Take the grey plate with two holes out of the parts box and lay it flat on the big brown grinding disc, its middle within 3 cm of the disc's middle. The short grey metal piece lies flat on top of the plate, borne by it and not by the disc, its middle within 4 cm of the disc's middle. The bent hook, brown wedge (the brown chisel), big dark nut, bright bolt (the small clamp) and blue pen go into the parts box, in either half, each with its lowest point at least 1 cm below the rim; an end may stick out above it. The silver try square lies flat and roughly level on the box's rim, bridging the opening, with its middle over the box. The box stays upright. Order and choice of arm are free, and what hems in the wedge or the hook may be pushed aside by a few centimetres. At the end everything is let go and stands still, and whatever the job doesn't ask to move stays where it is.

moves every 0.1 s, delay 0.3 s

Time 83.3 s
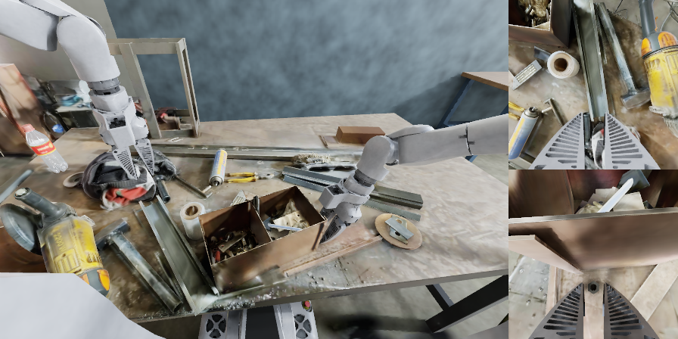C539 R553653349468594489467499594026e620530295 L417599366497600505413500450034e400475293 E500539

R499500501500500501491
R499500501500500501491e500504498
hold
R501501497
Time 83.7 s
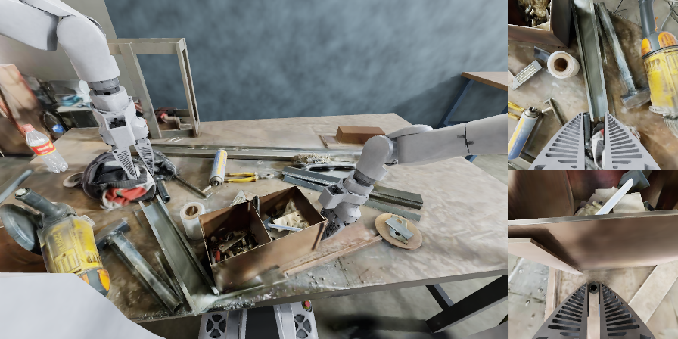C539 R553653349468594489467499594017e620530295 L417599366497600505413500450034e400475293 E500539

R501501497
hold
R503491500
R507481501
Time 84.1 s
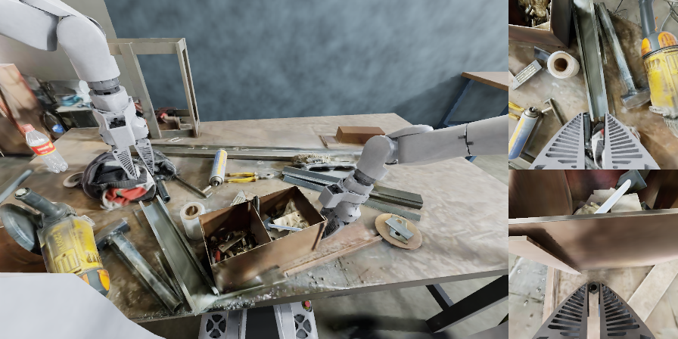C539 R553652350467594490467499594017e620530295 L417599366497600505413500450034e400475293 E500539

R512462505
R515449507
R513438509501502500490
R509432510501504500490
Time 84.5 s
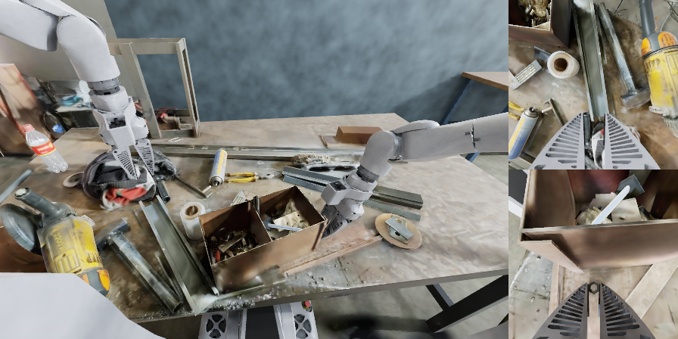C539 R554647349467594489467500594017e621528293 L417599366497600505413500450034e400475293 E500539

R494430507501505501490e507484490
R483433505501505501490e503484496
R465451497499504501490
R453464495500503500490
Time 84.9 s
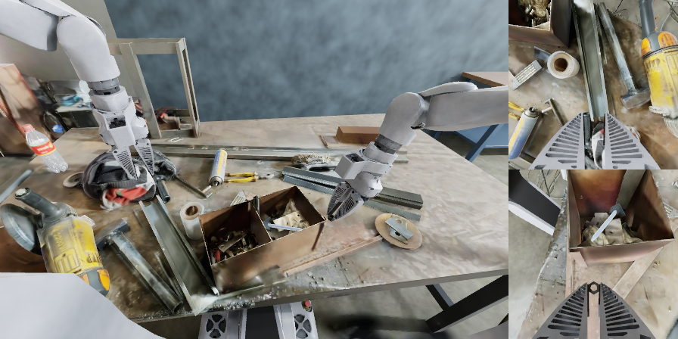C539 R559624351468594490469500595017e625521289 L417599366497600505413500450034e400475293 E500539

R447488495
R448507496
R453532496
R458549496
